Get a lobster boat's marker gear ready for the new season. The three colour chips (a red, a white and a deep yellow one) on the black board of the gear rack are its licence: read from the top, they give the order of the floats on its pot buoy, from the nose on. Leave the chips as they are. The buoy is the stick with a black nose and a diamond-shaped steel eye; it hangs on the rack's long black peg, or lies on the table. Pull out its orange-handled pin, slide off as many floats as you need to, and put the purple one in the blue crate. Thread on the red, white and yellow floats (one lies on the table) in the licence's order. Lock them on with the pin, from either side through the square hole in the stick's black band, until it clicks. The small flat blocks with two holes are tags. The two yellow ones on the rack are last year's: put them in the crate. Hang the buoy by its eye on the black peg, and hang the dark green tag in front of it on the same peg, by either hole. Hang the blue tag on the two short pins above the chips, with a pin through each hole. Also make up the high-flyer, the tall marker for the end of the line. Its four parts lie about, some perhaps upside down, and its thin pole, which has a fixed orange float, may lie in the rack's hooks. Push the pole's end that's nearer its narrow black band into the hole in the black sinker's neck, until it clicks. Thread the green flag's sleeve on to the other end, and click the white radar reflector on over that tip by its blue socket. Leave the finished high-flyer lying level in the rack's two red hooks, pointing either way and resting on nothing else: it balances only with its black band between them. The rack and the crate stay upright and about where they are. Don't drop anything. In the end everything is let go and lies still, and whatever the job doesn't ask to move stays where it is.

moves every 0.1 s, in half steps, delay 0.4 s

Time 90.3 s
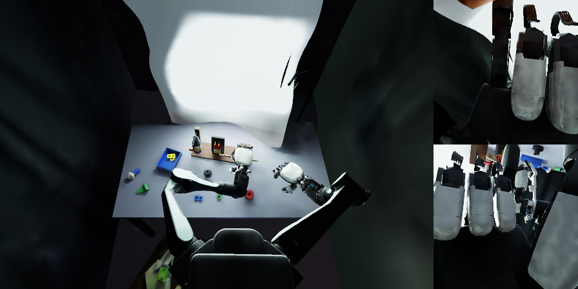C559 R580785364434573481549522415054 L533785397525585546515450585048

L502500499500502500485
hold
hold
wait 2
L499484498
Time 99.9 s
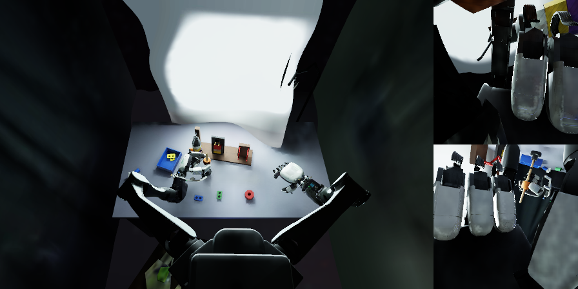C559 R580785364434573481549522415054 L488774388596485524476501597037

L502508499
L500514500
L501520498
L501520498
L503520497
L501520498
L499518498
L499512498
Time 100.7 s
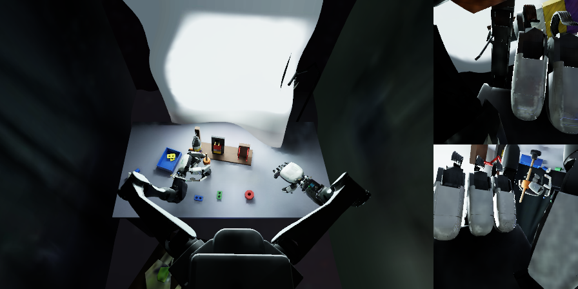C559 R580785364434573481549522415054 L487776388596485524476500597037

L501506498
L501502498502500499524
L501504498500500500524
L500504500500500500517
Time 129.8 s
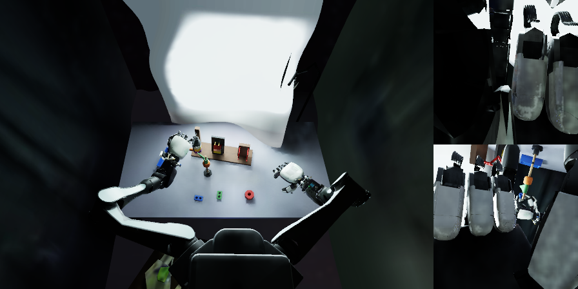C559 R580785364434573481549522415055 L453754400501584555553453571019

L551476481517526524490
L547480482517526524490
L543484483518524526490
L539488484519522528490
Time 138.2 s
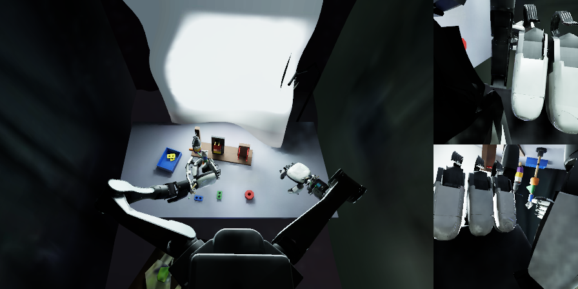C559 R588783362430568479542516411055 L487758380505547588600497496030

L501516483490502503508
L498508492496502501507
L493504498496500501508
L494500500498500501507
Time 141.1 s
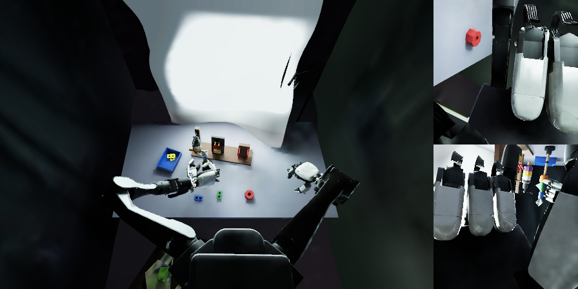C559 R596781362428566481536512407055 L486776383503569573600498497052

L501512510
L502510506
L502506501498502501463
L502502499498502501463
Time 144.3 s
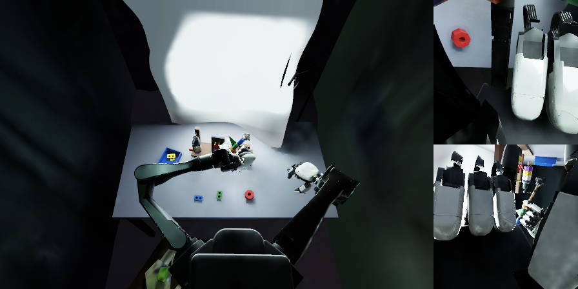C559 R596781362428566481536512407055 L518749390456566561583556500037

L559500524507510540490
L558514521507508540490
L556532515507510540490
L557544509507512540490
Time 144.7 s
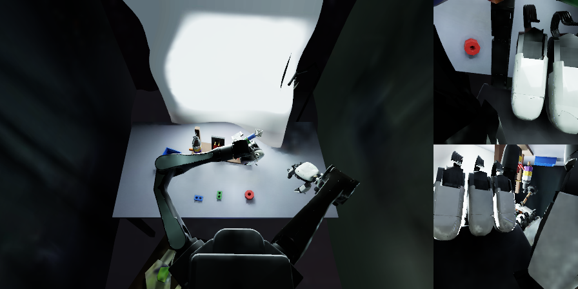C559 R596781362428566481536512407055 L527744396444552564566575497037

L550554500507512538490
L546558493508510535490
L533542492505508526490
L530544489505508524490
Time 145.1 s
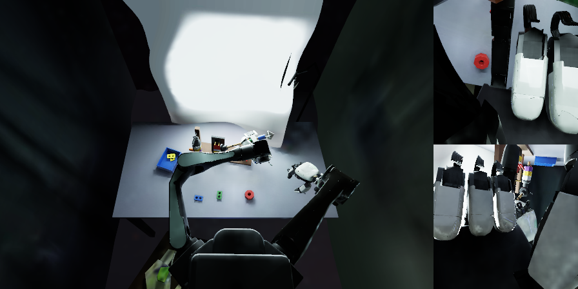C559 R596781362428566481536512407055 L537748400437534570544590496037

L528546488507510525490
L523550487507510525490
L517532487503506516490
L514520490502506514490
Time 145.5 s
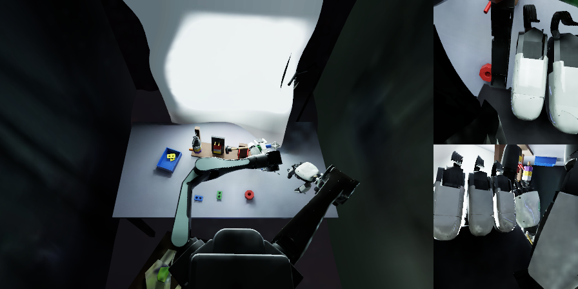C559 R596781362428566481536512407055 L544760399437519575525597496037

L513512494506506513490
L508518491506504513490
L505520490503504512490
L508514491503504510490
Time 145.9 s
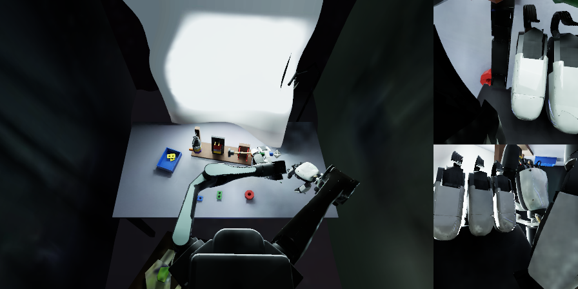C559 R596781362428566481536512407055 L548770396439511579512599496037

L505506496504504507490
L504502499504502507490
L504502499504502507490
L504502499504502507490
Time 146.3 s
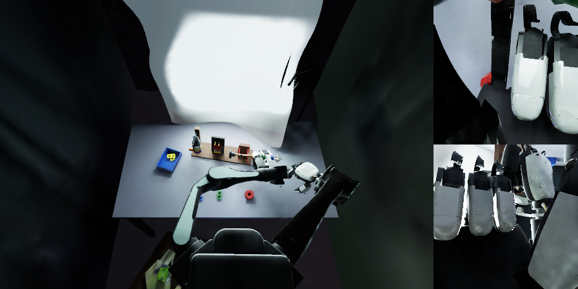C559 R596781362428566481536512407055 L549775394441506580506600497037

L503502497502504506490
hold
L501492502
L499490504
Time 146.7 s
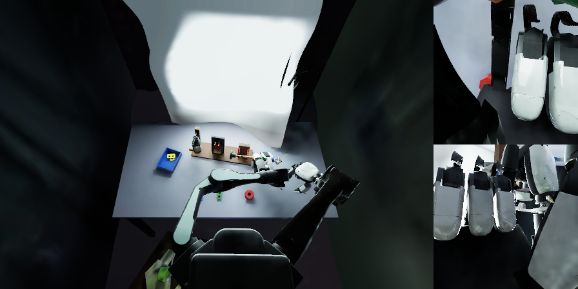C559 R596781362428566481536512407055 L550778393442503581502600498037

L499490504
L501490502
L501490502
L501492504
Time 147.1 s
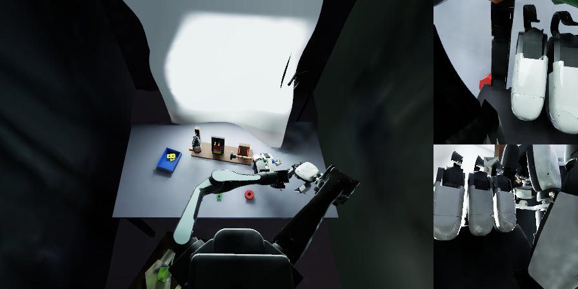C559 R596781362428566481536512407055 L551779393443503582501600497037

L501494502
L501494502
L499496502
hold
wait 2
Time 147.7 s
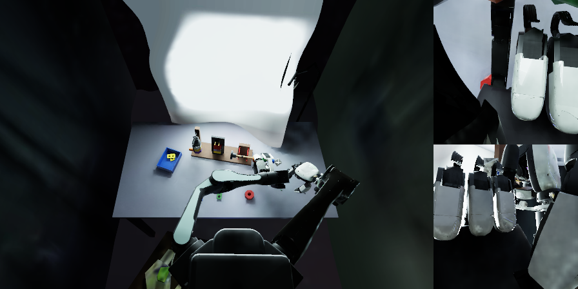C559 R596781362428566481536512407055 L551778393443501582500600498037

L501512502501500502490
L501520504501500504490
L502524501
L501522498
L503520497
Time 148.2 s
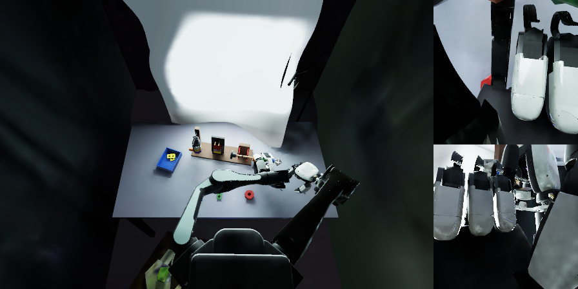C559 R596781362428566481536512407055 L551778393443501582500600499037

L502518499
L502514499
L502514499
L502516499
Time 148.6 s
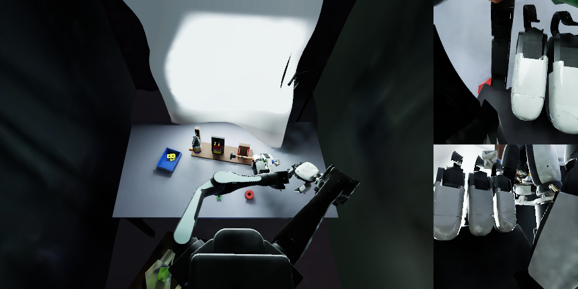C559 R596781362428566481536512407055 L551781394443500582498600499037

L502512499
L501508498
L501504498499500502519
L502504499499500502519
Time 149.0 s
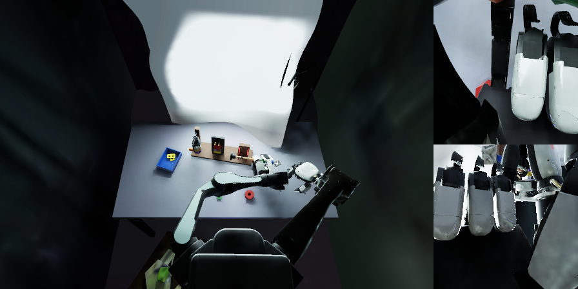C559 R596781362428566481536512407055 L551783394443500582498600499037

L499502498500500500514
L501506496499500498508
L501510496498502499506
L499508498498500501505
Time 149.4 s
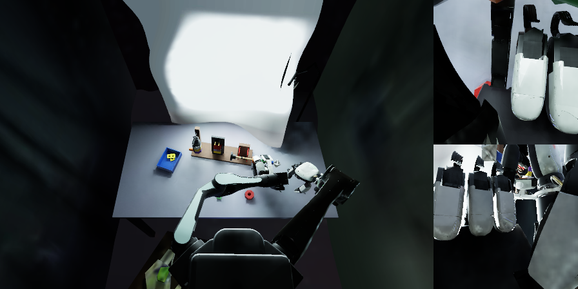C559 R596781362428566481536512407055 L551784394443499582497600499039

L499506498498500501505
L499504498
hold
hold
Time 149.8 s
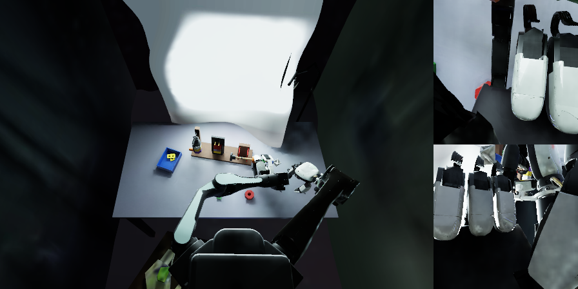C559 R596781362428566481536512407055 L551783394444498583497600500044

hold
hold
hold
hold
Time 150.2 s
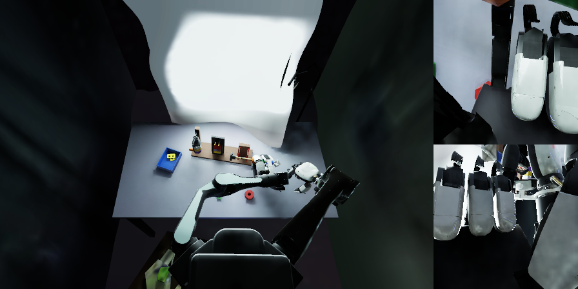C559 R596781362428566481536512407055 L551784394443499582497600500045

L501500475
L501500448
L494496437491498492500
L485492440483498484500
L463488450478494481500
L445484460478490481500
L451490475483492486500
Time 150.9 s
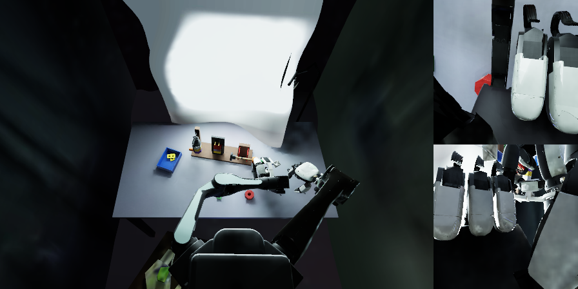C559 R596781362428566481536512407055 L551784388442500582499600499045

L449498475485490486500
L442504471483486484500
L444504471483488486500
L438506474483486486500
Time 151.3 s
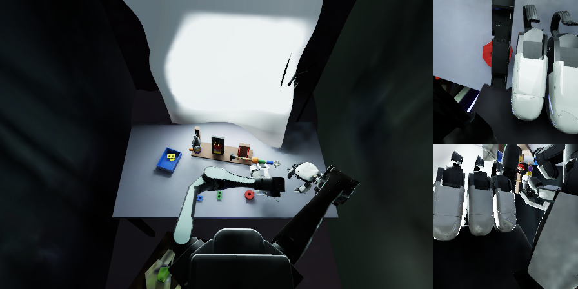C559 R596781362428566481536512407055 L545783377440519578510598485045

L435510471483482484500
L440510474483482486500
L441512476485482486500
L437516470485478484500
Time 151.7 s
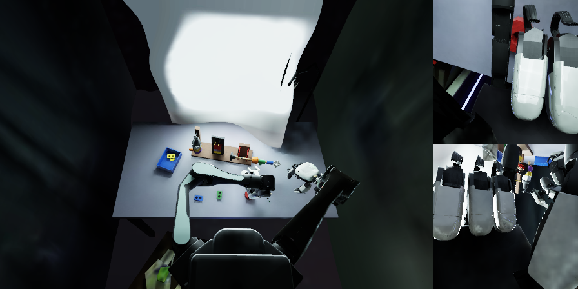C559 R596781362428566481536512407055 L535784370436533569521594475045

L445514476488482487500
L443516475485480486500
L439516470484474482500
L452512479488478489500
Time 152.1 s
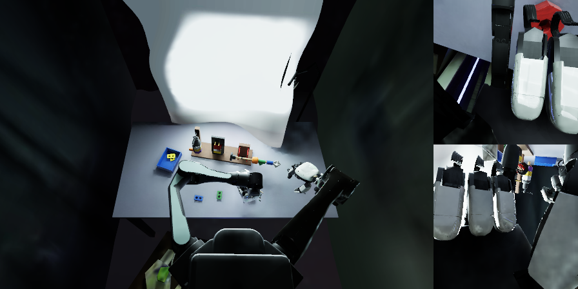C559 R596781362428566481536512407055 L524786364432547557535588469045

L452512479488478489500
L450514473487472483500
L443516469486466481500
L440516474488464481500
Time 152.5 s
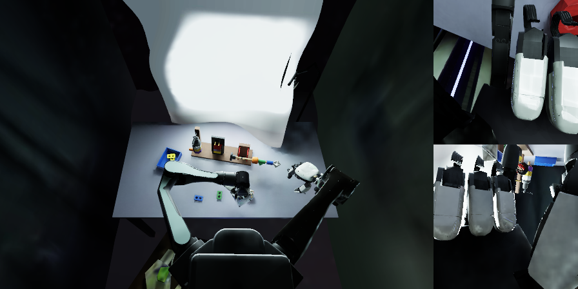C559 R596781362428566481536512407055 L514789358430558541548581466045

L447512476490464480500
L450508479490462480500
L456506484492464479496
L457506488494462481500
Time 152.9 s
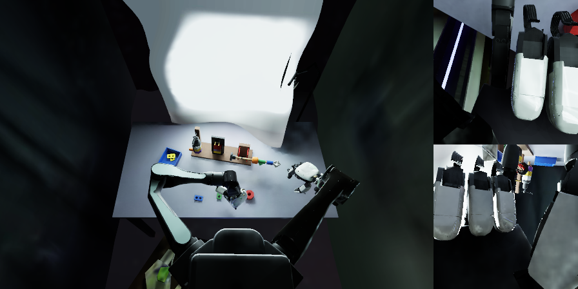C559 R596781362428566481536512407055 L505792353431569523562572470045

L460504491494462481500
L463500496497464482500
L465496500499462482500
L466496504501462481500
